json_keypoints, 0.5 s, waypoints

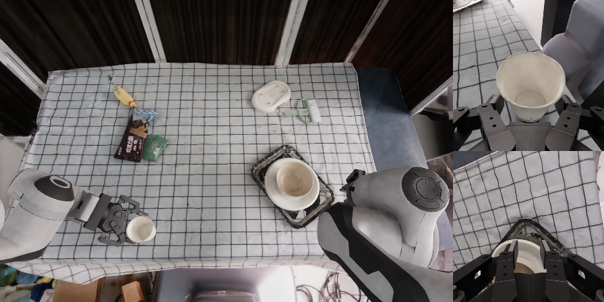R 423 -332 154, 20 -5 -98, -96 20 -21, 30. L 330 246 50, -23 -74 -63, -96 29 0, 66. Camera 236 -17 873, 40 1 -92, 4 -100 0
{"right": {"points": [399.4, -326.8, 271.2, 447.4, -337.4, 158.9, 399.3, -327.5, 148.6]}, "left": {"points": [356.7, 334.9, 125.9, 288.6, 258.5, 49.8, 370.8, 233.5, 50.0]}}

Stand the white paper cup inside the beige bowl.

{"right": {"points": [399.4, -327.0, 271.2, 447.3, -337.3, 158.9, 399.5, -327.6, 148.6]}, "left": {"points": [364.7, 312.7, 189.3, 296.7, 236.7, 112.8, 379.0, 211.7, 112.8]}}
